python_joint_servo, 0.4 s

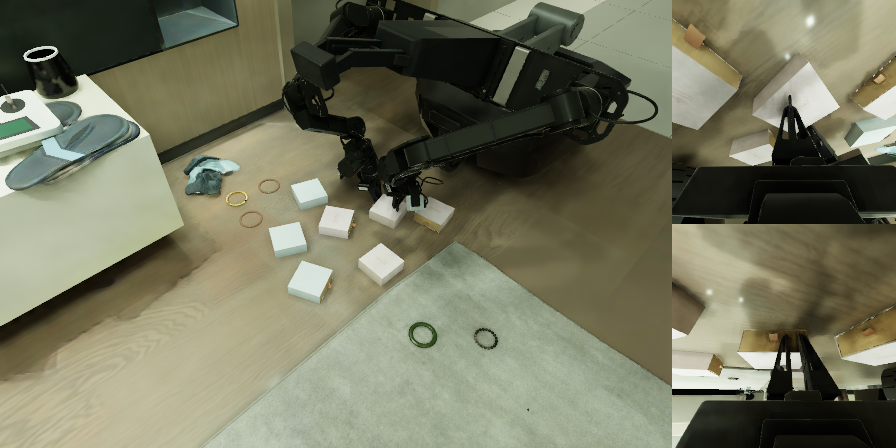R joints 38 129 -54 -53 -17 87, 119 -43 28, -10 32 -94, -96 -29 1, 14. L joints -46 136 -52 -69 36 -74, 117 29 49, 9 -15 -98, 88 -46 15, 0. Camera 862 617 948, -45 -52 -73, -76 65 0
right.servo_j([0.658, 2.258, -0.941, -0.923, -0.289, 1.519])
right.gripper.move(0.014)
left.servo_j([-0.807, 2.367, -0.913, -1.204, 0.628, -1.286])
left.gripper.move(0.000)

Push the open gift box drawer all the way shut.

right.servo_j([0.646, 2.233, -0.914, -0.925, -0.265, 1.512])
right.gripper.move(0.013)
left.servo_j([-0.799, 2.372, -0.920, -1.197, 0.620, -1.276])
